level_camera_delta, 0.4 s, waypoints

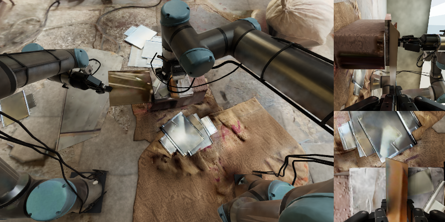R 20 566 374, 0 100 1, -98 0 -18, 34. L -261 586 345, 95 0 -32, 0 -100 0, 5. Camera 776, -1 93 38, 100 1 0

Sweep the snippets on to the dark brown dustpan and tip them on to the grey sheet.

R453501491500500500466 L500500500500500500495
